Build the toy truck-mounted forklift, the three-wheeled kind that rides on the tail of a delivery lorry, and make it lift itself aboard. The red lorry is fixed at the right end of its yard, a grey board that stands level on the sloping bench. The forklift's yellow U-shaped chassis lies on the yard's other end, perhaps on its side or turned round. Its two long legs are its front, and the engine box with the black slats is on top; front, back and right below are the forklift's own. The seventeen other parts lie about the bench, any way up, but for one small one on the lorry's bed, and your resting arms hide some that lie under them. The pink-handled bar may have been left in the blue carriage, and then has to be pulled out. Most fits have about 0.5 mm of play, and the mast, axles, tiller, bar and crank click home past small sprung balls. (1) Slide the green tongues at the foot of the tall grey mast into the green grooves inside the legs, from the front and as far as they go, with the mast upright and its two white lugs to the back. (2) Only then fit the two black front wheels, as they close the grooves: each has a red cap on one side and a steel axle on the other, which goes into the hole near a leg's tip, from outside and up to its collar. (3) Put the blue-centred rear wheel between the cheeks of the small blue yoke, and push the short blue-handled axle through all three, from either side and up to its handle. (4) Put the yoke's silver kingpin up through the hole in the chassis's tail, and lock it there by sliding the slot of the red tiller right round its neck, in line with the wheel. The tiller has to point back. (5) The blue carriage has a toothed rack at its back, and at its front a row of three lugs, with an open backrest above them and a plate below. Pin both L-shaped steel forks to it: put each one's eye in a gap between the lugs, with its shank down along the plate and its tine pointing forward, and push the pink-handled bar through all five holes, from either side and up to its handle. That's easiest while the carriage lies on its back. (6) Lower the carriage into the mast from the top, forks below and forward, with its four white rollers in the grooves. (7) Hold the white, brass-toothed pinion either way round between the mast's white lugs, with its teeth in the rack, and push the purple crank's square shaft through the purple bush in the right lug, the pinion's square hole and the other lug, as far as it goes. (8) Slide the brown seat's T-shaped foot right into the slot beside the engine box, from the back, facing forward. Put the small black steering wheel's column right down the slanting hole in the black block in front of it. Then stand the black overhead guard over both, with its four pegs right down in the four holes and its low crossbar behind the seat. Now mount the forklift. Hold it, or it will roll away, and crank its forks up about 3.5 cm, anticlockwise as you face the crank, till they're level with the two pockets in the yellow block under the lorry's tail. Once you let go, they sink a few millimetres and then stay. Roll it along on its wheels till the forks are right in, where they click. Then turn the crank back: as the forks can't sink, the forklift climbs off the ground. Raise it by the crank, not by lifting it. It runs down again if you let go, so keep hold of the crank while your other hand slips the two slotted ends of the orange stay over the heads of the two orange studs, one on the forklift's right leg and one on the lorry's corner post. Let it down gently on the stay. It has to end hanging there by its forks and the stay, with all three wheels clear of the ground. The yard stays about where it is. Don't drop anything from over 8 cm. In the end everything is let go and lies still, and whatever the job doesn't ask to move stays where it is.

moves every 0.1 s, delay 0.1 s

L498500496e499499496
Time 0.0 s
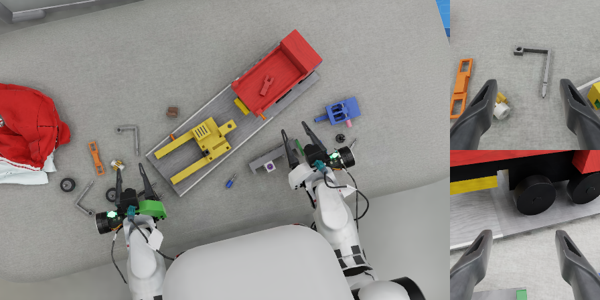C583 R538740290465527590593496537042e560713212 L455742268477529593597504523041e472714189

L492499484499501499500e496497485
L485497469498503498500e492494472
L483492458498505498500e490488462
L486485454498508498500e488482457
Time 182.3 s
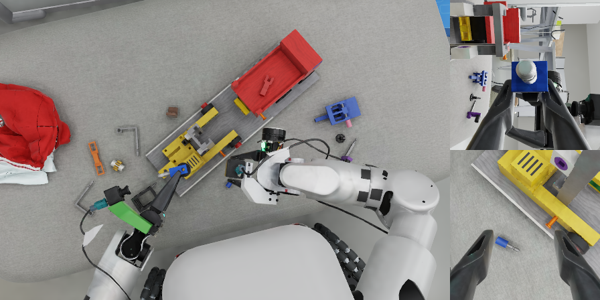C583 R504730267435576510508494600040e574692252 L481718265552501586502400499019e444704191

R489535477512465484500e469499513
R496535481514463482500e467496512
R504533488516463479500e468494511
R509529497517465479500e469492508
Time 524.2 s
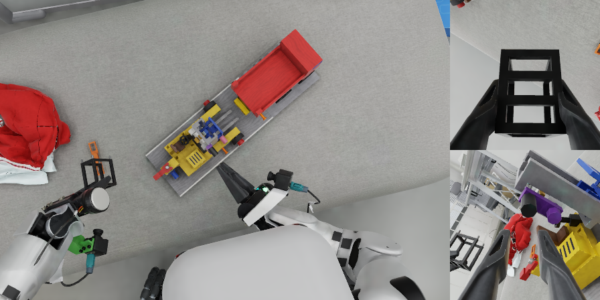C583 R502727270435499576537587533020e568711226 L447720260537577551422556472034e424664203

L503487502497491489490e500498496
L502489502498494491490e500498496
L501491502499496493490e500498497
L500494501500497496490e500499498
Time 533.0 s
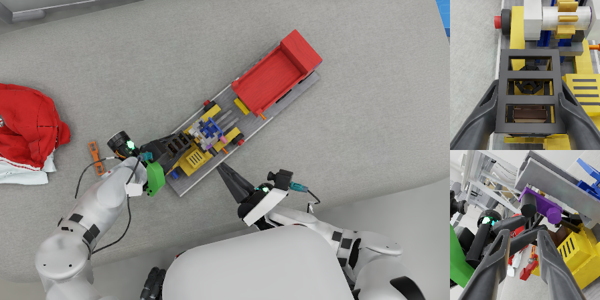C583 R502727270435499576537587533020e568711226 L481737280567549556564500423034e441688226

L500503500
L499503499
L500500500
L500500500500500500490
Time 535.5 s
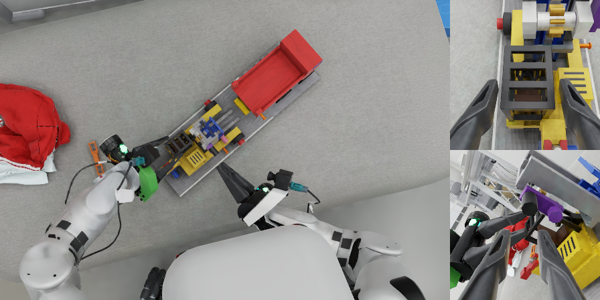C583 R502727270435499576537587533020e568711226 L478732278567549555564499423041e436685223

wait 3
L497498494e495500493
L492493483e487500480
L490493480e486500477
L494497490e494500488
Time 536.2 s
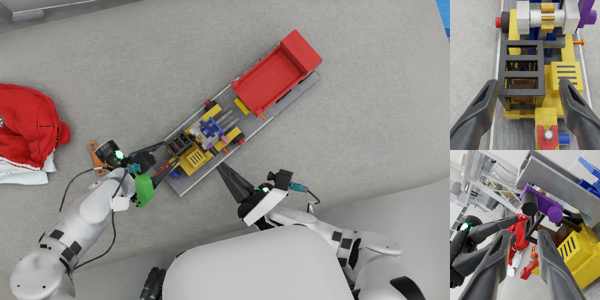C583 R502727270435499576537587533020e568711226 L476729274567549556564500423041e434684219

L499501497
L501502498
L501502498
hold
L499508497e502505498
L495525491499500501500e505514494
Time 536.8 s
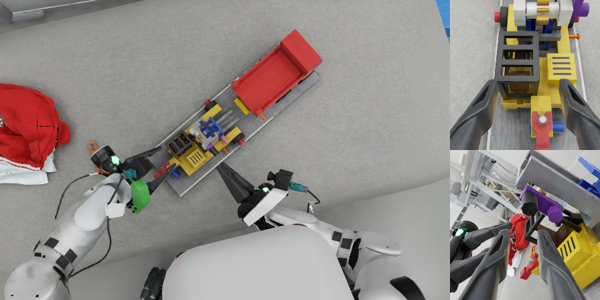C583 R502727270435499576537587533020e568711226 L475730273567549556564500423041e433685216

L492538483e508521490
L494533482498500501500e507518490
L498516490e503508495
L501503498
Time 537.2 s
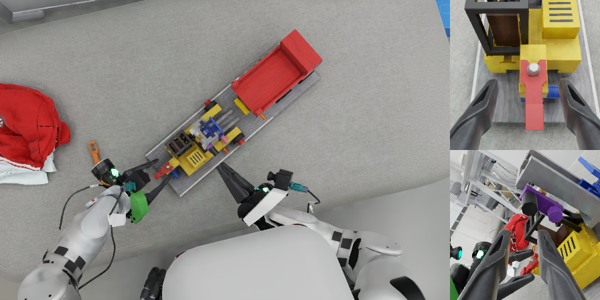C583 R502727270435499576537587533020e568711226 L472741267566551555564500423041e435691213

hold
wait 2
L501501501500500500494
L502502501500500499494
L502502501
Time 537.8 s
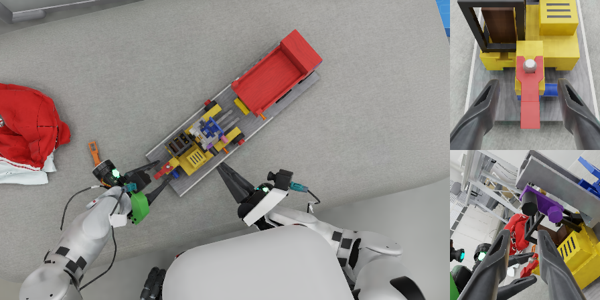C583 R502727270435499576537587533020e568711226 L473742267566551555564500423037e435692213

L502502501
L502503501
L502502500
L502501500501500500500
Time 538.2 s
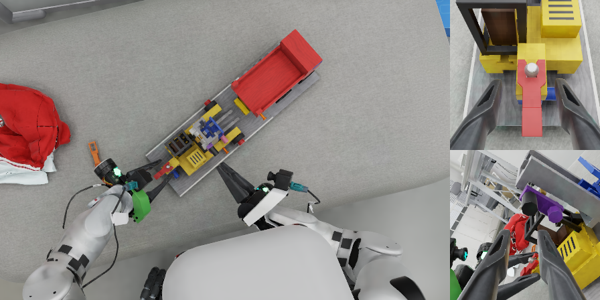C583 R502727270435499576537587533020e568711226 L473743268566550555564500423036e436692214

L502502501
L503503501
L503503501
L502502500
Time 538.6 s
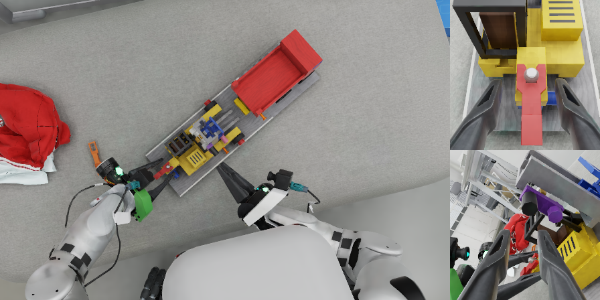C583 R502727270435499576537587533020e568711226 L474743269566550556564500423036e437693215

L502502500
L502503501
L502503501
L502502501
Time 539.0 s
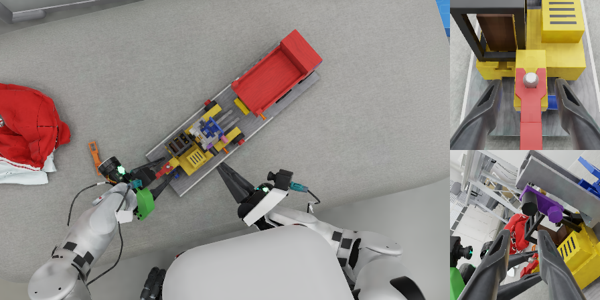C583 R502727270435499576537587533020e568711226 L475744269566550556564500424036e438694215

L503502501
L503502501
L502502501
L501502501
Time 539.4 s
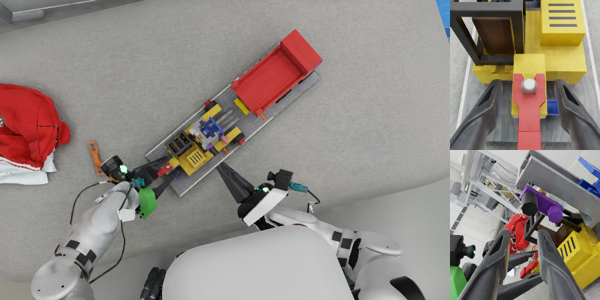C583 R502727270435499576537587533020e568711226 L476745270566550556564500424036e439694216

L502501501
L503501501
L502502502
L501502502
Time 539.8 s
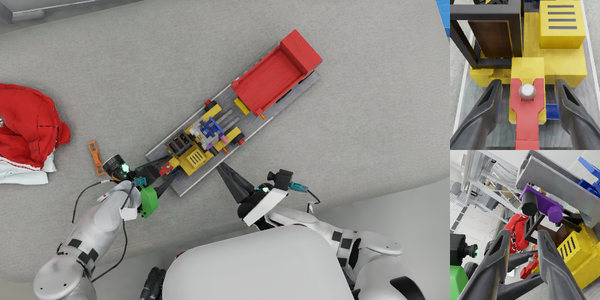C583 R502727270435499576537587533020e568711226 L477745270566550556564500423036e439695216

L502501501
L502501501
L501501501
hold
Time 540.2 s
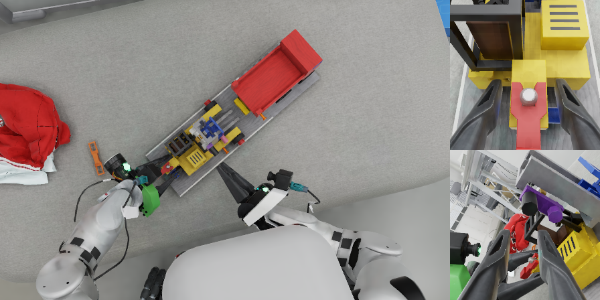C583 R502727270435499576537587533020e568711226 L477746271566550556564500424036e440695217

hold
hold
hold
L501500500500500499465
L501500500500500499465
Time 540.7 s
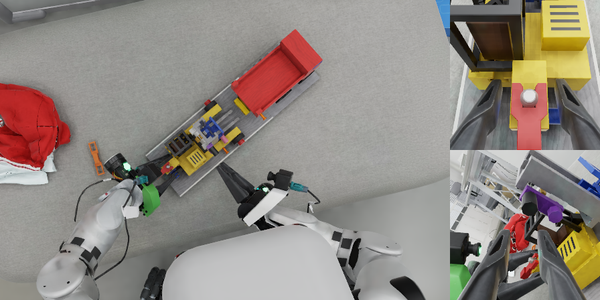C583 R502727270435499576537587533020e568711226 L477746271566550556564500423028e440695217

L500500500500500500480
L500500500500500500483
L500500500500500500483
L500500500500500500483
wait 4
R498501503
R497502505
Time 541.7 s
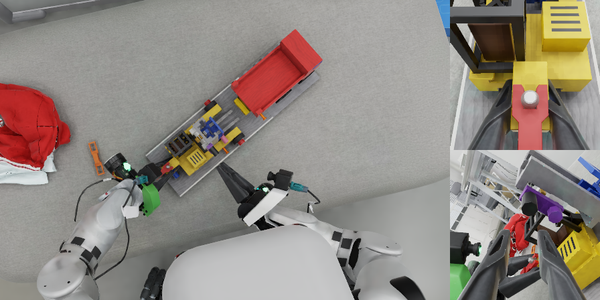C583 R502727270435499576537587533020e568711226 L477746271566550556564500423018e440695217

R497501505499501501500
R498501505
R498500503
R498500503
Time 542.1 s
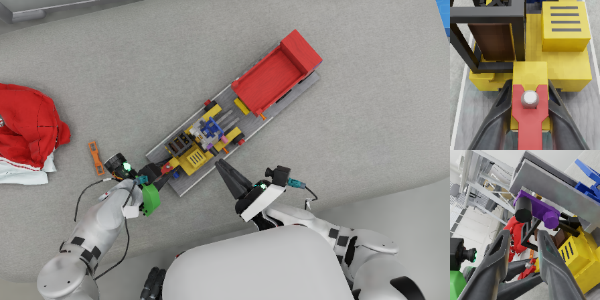C583 R501728272436499577537587532020e567711227 L477746271566550556564500423018e440695217

R497500503
R497499503
R497499503
R498500503
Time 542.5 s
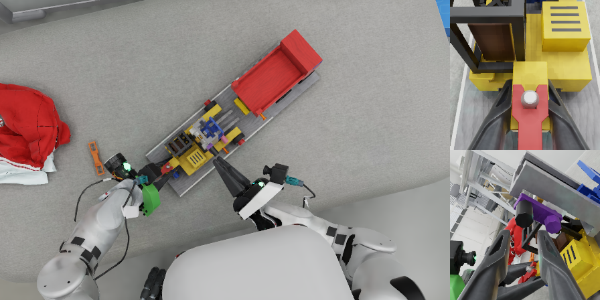C583 R500728273436499576537587532020e565711227 L477746271566550556564500423018e440695217

R498500503
R498500503
R498500503
R498500502
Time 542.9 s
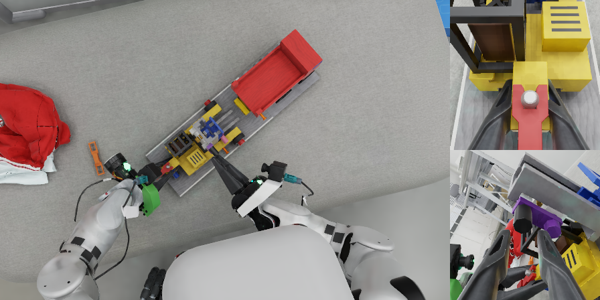C583 R499728274436499577537587532020e565711228 L477746271566550556564500423018e440695217

R497499502
R497499503
R498500503
R498500503
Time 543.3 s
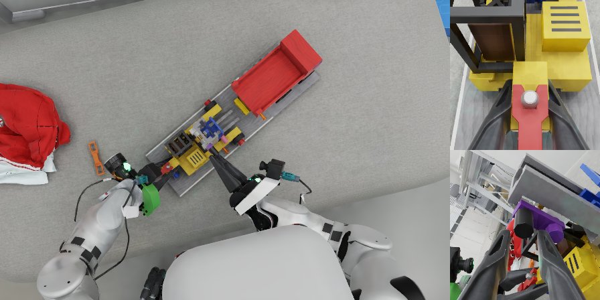C583 R499728275436499577537587532020e564711229 L477746271566550556564500423018e440695217

R498500502
R498499502
hold
hold
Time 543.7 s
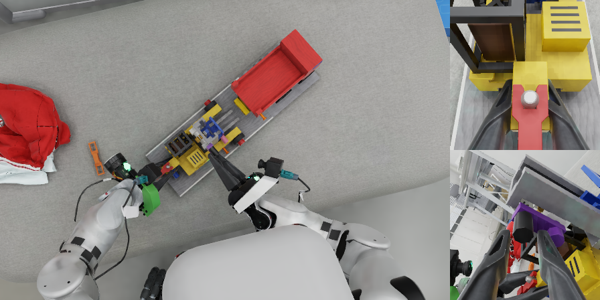C583 R498728275436499576537587532020e563711229 L477746271566550556564500423018e440695217

hold
hold
R500500500500500500480
R500500500500500500480
R500500500500500500490
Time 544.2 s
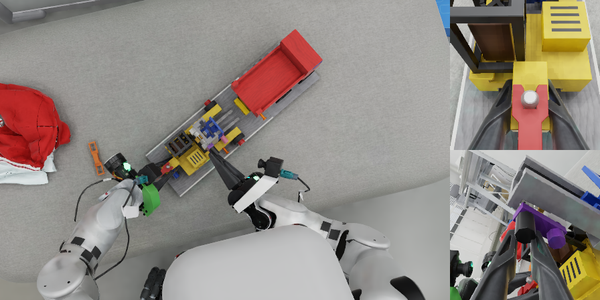C583 R498728275436499577537587532010e563711229 L477746271566550556564500423018e440695217

R500500500500500500490
R500500500500500500490
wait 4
R499501499
R498501498
R498501498
R498501497
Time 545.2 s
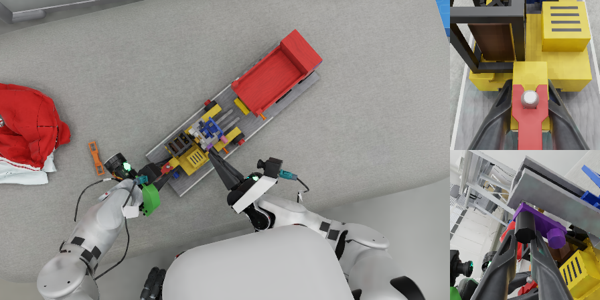C583 R497728275436499577537587532010e562711229 L477746271566550556564500423018e440695217

R498501497
R498501497
R498501497
R498501497
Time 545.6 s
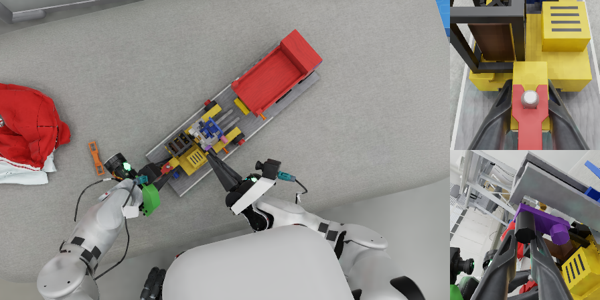C583 R497728275436499577537587532010e562711229 L477746271566550556564500423018e440695217

R498502497
R498502497
R498503497
R498503497
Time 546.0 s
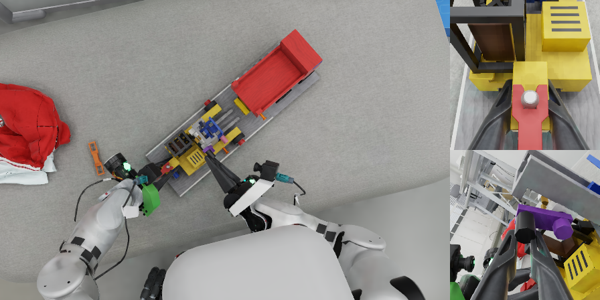C583 R496728274436498577536587532010e561712228 L477746271566550556564500423018e440695217

R498503498
R498503498
R499503498
R499503498
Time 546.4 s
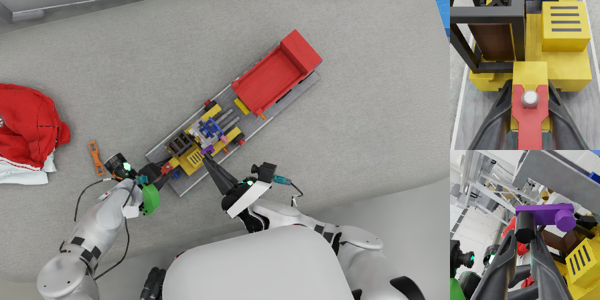C583 R495729273436498576536587532010e560712228 L477746271566550556564500424018e440695217

R499504498
R499504498
R499503498
R500502499
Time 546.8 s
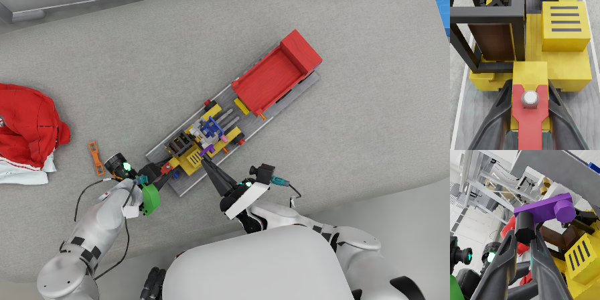C583 R494730272436499576536587532010e559712228 L477746271566550556564500424018e440695217

R500503499
R500503499
R500503499
R500504499
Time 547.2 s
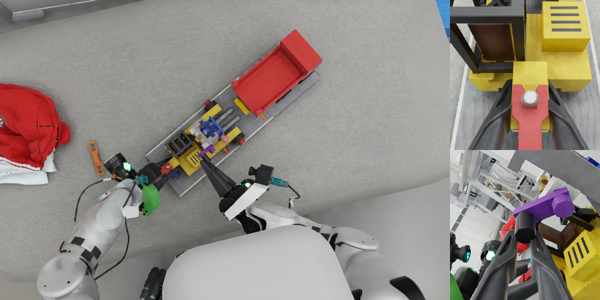C583 R494730272435499576536587532010e558712228 L477746271566550556564500423018e440695217

R499504499
R499504499
R500503499
R500503500
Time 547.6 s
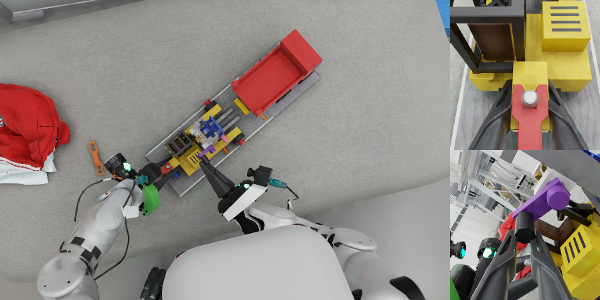C583 R493732272435499576537587532010e558712227 L477746271566550556564500423018e440695217

R500503500
R500503500
R500503500
R500503500
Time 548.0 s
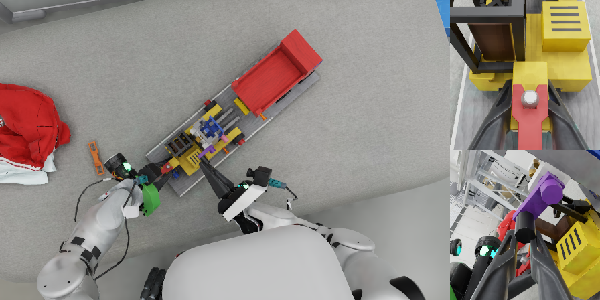C583 R493733271435499576537587532010e557712227 L477746271566550556564500423018e440695217

R500502500
R501502500
R501503500
R501503500
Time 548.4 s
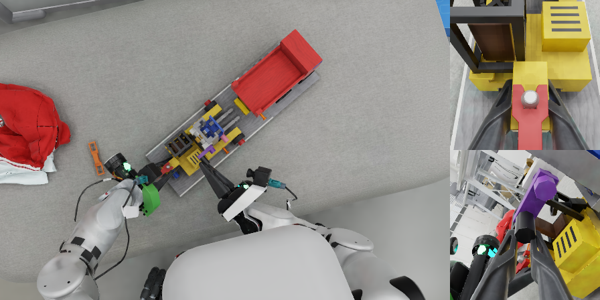C583 R493734271435499576537587532010e556712227 L477746271566550556564500423018e440695217

R500503501
R500503501
R501502501
R501502501
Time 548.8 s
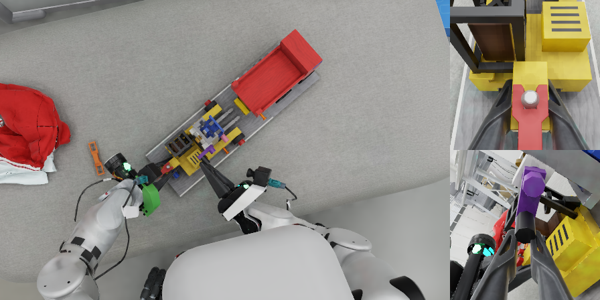C583 R493735272436499576537587532010e556712227 L477746271567550556564500423018e440695217

R501502501
R501502501
R501502501
R501502501
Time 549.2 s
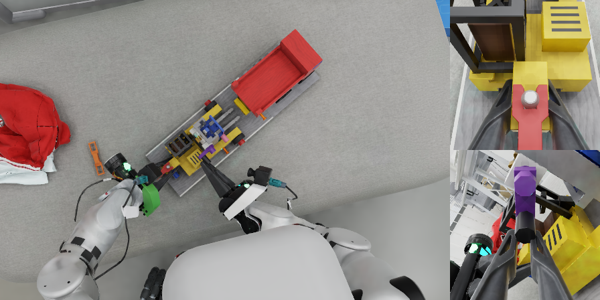C583 R494737272436499576537587532010e555712227 L477746271567550556564500423018e440695217

R501502501
R501502501
R501502501
R502502501
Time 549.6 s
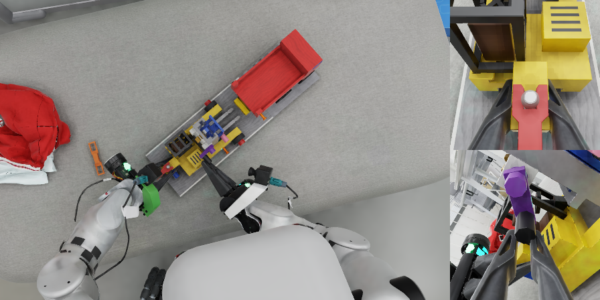C583 R494738272436499576537587532010e555712228 L477746271567550556564500423018e440695217

R502502502
R502502502
hold
R501500501
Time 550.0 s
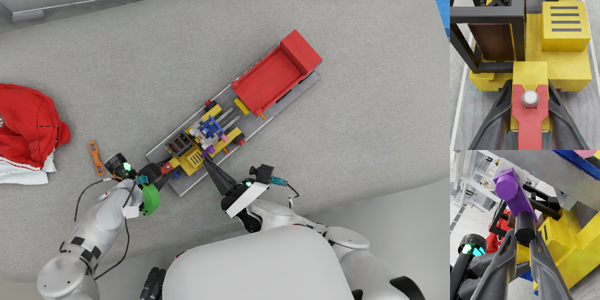C583 R495738273435499576537587532010e555712228 L477746271567550556564500423018e440695217

R502501502
R502502502
R502502502
R502501502
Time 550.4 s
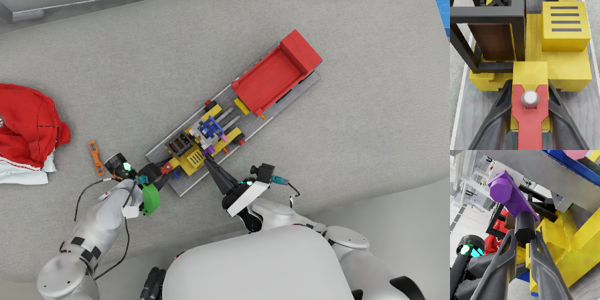C583 R495739273436499576537587532010e555712228 L477746271566550556564500423018e440695217

R502501502
R502501501
R503501502
R503501502e503498506
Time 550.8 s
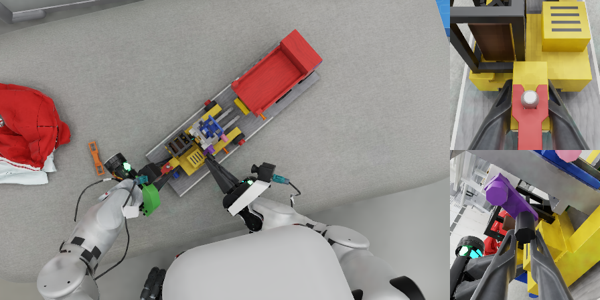C583 R496739274436499576536587532010e555712229 L477746271566550556564500423018e440695217

R503501502e503498506
R503501502
R503502503
R503501502
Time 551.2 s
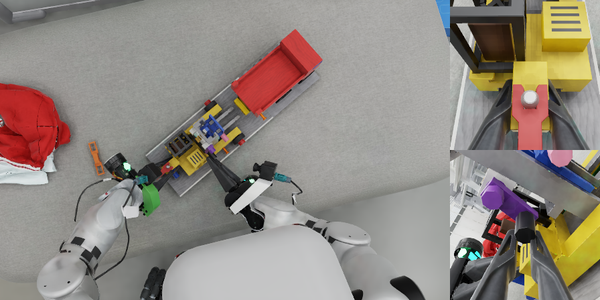C583 R497740275436499576536587532010e555711230 L477746271566550556564500423018e440695217

R503500502
R504500502
R504501502
R503500503
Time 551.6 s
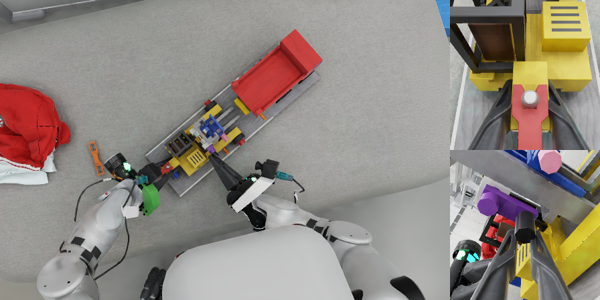C583 R498740275436499576537587532010e556711230 L477746271566550556564500423018e440695217

R503500503
R503500503
R503500502
R503500502
